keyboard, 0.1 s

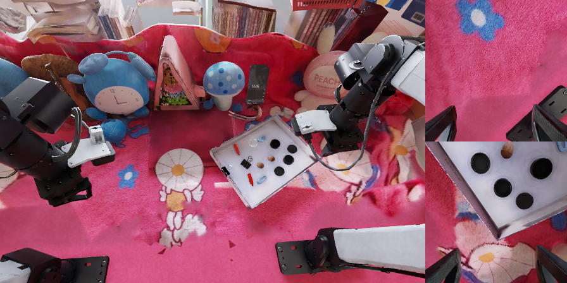R 298 407 241, 1 100 -3, -9 3 100, 69. L -282 413 128, 0 100 -2, 63 -1 -78, 69. Camera 547, 3 86 50, 100 -4 0

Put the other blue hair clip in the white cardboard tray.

R> d3 f2 s4
